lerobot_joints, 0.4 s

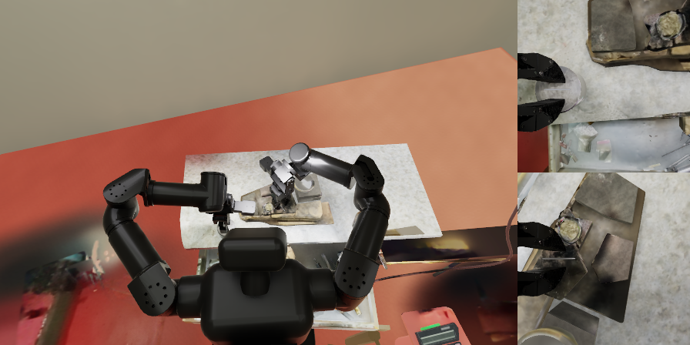R joints -90 -32 96 -84 -154 66 -65, 419 -107 58, 0 -1 -100, 52 -86 1, 25. L joints -101 37 -105 -129 64 78 -22, 333 124 56, 0 0 -100, -100 10 0, 25. Camera -156 -21 1214, 54 0 -84, -4 -100 -3
{"right_j1.pos": -90.0, "right_j2.pos": -31.6, "right_j3.pos": 96.4, "right_j4.pos": -83.9, "right_j5.pos": -153.8, "right_j6.pos": 66.1, "right_j7.pos": -65.3, "right_grip.pos": 23, "left_j1.pos": -101.3, "left_j2.pos": 37.4, "left_j3.pos": -104.8, "left_j4.pos": -128.8, "left_j5.pos": 64.5, "left_j6.pos": 77.7, "left_j7.pos": -22.4, "left_grip.pos": 24}

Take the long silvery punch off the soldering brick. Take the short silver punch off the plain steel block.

{"right_j1.pos": -89.2, "right_j2.pos": -31.3, "right_j3.pos": 96.2, "right_j4.pos": -83.4, "right_j5.pos": -152.8, "right_j6.pos": 66.0, "right_j7.pos": -64.7, "right_grip.pos": 23, "left_j1.pos": -103.0, "left_j2.pos": 36.6, "left_j3.pos": -107.4, "left_j4.pos": -127.8, "left_j5.pos": 65.8, "left_j6.pos": 75.7, "left_j7.pos": -20.9, "left_grip.pos": 23}
